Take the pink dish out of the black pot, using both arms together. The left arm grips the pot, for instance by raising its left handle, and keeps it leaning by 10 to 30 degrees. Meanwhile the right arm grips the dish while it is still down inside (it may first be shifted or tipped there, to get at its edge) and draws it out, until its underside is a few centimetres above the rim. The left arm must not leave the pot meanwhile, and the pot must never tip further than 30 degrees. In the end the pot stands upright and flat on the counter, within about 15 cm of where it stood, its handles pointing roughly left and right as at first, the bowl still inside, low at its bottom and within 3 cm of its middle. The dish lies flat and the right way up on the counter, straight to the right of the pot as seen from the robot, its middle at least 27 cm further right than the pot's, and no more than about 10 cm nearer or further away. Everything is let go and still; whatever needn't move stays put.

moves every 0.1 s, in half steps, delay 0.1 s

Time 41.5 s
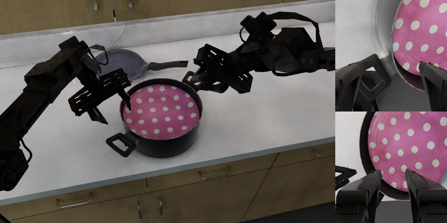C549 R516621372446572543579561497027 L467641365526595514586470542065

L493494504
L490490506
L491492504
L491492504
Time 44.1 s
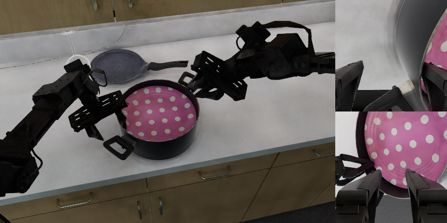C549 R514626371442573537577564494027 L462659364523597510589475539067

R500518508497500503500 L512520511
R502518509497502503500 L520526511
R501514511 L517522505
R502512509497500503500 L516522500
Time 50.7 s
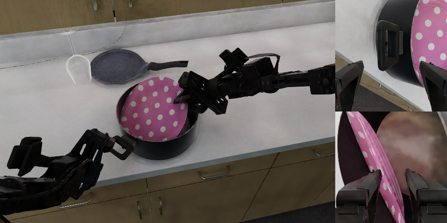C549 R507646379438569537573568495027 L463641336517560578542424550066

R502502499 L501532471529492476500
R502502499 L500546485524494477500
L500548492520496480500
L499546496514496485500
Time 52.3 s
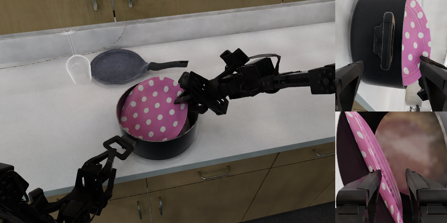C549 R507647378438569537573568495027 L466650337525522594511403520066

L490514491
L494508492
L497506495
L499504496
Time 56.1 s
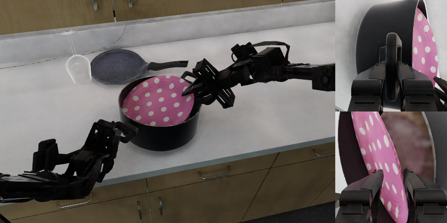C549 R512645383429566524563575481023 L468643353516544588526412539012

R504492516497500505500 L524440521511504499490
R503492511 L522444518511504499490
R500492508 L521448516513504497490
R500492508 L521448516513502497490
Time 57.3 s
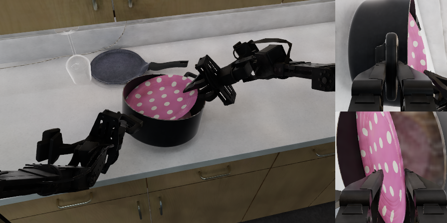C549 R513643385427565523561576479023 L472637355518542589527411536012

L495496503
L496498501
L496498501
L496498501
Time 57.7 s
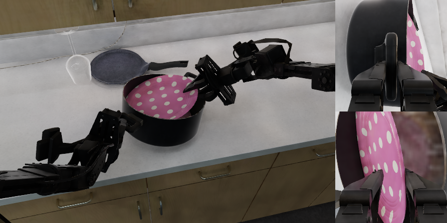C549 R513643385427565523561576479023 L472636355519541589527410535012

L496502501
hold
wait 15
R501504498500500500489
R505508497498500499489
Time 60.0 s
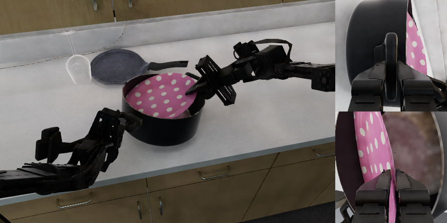C549 R513644386427565523561576479004 L471636355518541590527410535012

R502502499
R517484498
R532462502
R542424505502508499497
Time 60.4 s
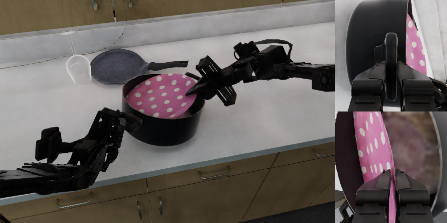C549 R514644385427565522561576479004 L471636355518540590527410535012

R546392508507516498497
R527390499514524508497
R509404488520528518497
R499416481523530524497
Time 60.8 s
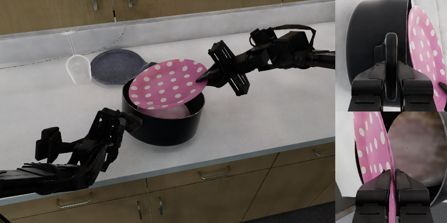C549 R519629385428562532557579476004 L471636355518540590527410535012

R495418480522530526497
R495444486514520518497
R494468492506510510497
R491484494
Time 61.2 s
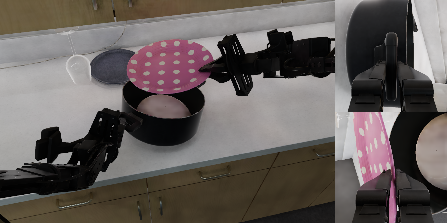C549 R520619383428548549543588477004 L471636355518540590527410535012

R493490494
R493490496
R493490496
R493494494
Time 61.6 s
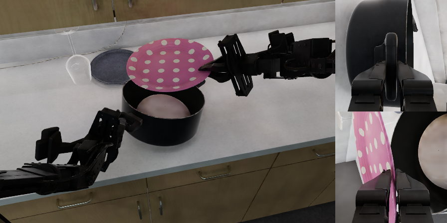C549 R520618383428547550541588477004 L471636355518540590527410535012

R497496497
hold
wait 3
R530508497500504500497 L496504499
R559514497502510501497 L491506502502502499490
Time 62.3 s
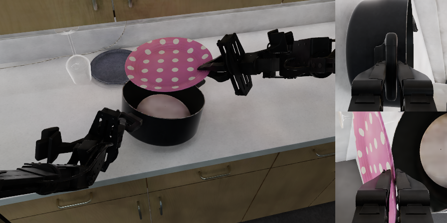C549 R519618382427547550542588478004 L471636355518540590527410535012

R579518498499514502497 L489510501503504497490
R593518501499518504497 L482520499505506497490
R595518500499518504497 L476532498503508497490
R588518496499516504497 L474540495503508497490
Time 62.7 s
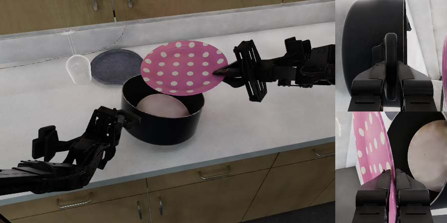C549 R531621381430546555540588476004 L470634357522536591525408530012

R588520496499516504497 L471550492503508495490
R588520496499516504497 L470554490503508495490
R585520497499516504497 L471556491503510495490
R588522496499516504497 L473556491503510495490
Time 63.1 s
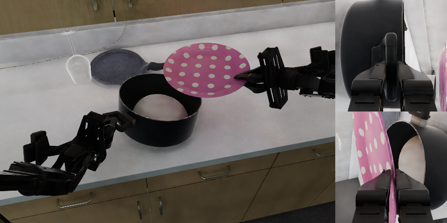C549 R545623380435545561537589474004 L466637357528530591523406524012

R588526494499516504497 L475560492502510492490
R584530493497516503497 L477558492502508492490
R586536493497516505497 L480558491502508494490
R587538491495516505497 L484556490502506494490
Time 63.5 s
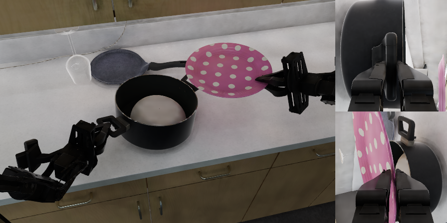C549 R559625380439543567534590472004 L461643357534524591518403518012

R583538490495516505497 L488554491502506494490
R583546492497518505497 L490554489497504497490
R577556491497518505497 L493554488493502496490
R562552491497516505497 L497550487490502497490
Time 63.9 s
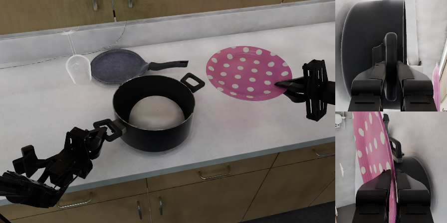C549 R572629380445543572530590470004 L458647358536519591516402514012

R550564490497512505497 L502546484490502497490
R539578492495508505497 L506546483490502499490
R533574494495508505497 L506544483490502499490
R525574498497506503497 L508540484490502499518
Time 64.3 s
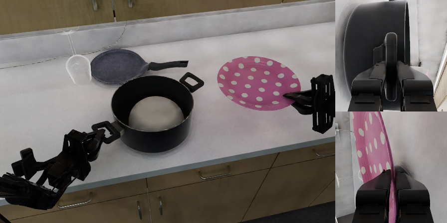C549 R579639378448543574527590467004 L456649358536519591515402515012

R518582501499506502497 L508536484490502499518
R513590499499506504497 L510534484492502500514
R512590501499506504497 L508532484491502502515
R510592501499506504497 L506530483492502500514
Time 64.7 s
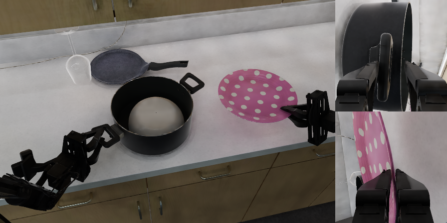C549 R581652378450543575526590467004 L456651357536520591514402517033

R508594500499508504497 L506524483494502500507
R506566500499506502497 L506524483494502500500
R504554499 L498514468496502501512
R504554501 L490510452495502503512
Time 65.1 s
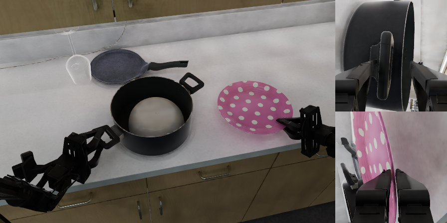C549 R582664378452542577525591466004 L456652356537521591513402517046

R501554498 L481496437495502503507
R501546496 L469478430
R501532498 L466458433
R501526498 L467450438
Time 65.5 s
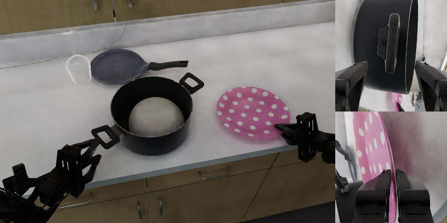C549 R582671378452542577525591466004 L454651346538523590513403519055

R501520498 L479466460
R501514498 L491484479
R501508498499500502514 L497498489
R501504498499500502512 L498500491
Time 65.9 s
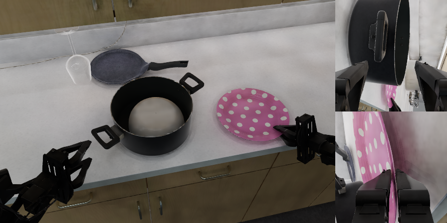C549 R582673378452542577525591466004 L451645341538522590513403519055

R502502494499500502508 L498502493
R504500491 L498502493
R512498478 L498500493
R519494466 L497500497
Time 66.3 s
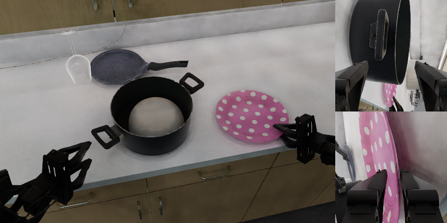C549 R582673378452542577525591466014 L451645340538523590514403519055

R535482451
R546470444
R544456441499502502515
R540448442499502502515
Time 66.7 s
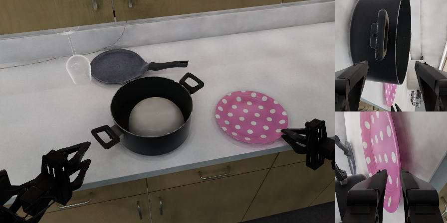C549 R587669370451542577525591466017 L451645340538523590514403519055

R529454454499500502509
R523460460498502501512
R517462467497502503511
R513466472497502503506
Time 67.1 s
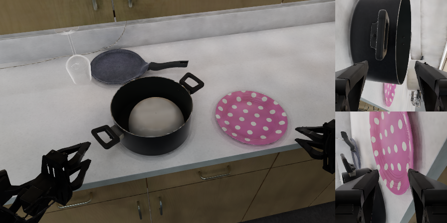C549 R592661364452542577526591467036 L451645340538523590514403519055

R512474476
R511480480
R509486482
R508490484
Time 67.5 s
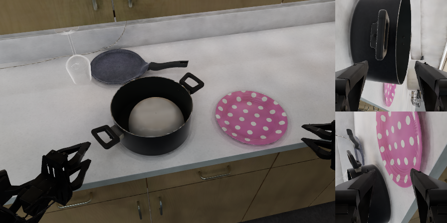C549 R593655361451542577526591466039 L451645340538523590514403519055

R508492484
R508488486
R510488486
R507492487
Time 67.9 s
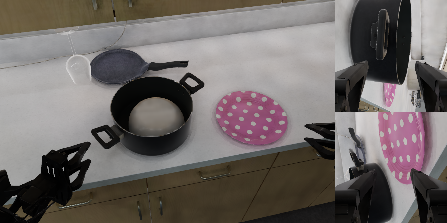C549 R594653359451542576526591466039 L451645340538523590514403519055

R505496489
R504502491
R504502493
R504504493
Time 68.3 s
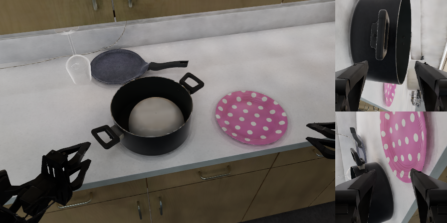C549 R594652359451542576526591466039 L451645340538523590514403519055

R504504493
R504504493
R501502496
R501504498
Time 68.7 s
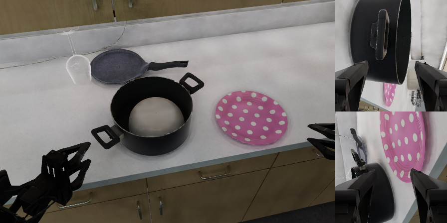C549 R595652358452542577524591465039 L451645340538523590514403519055

hold
R499504498
hold
hold
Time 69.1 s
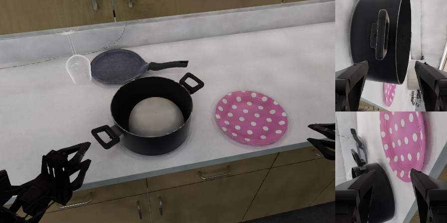C549 R595652358452542577524591465039 L451645340538523590514403519055

hold
hold
hold
hold
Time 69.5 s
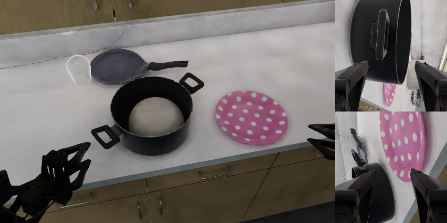C549 R595652358452542577524591465039 L451645340538523590514403519055

hold
hold
hold
hold
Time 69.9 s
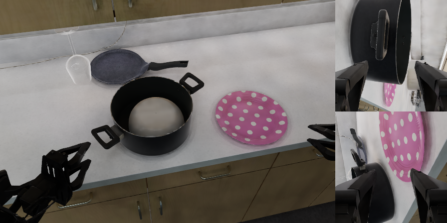C549 R595652358452542577524591465039 L451645340538523590514403519055

done
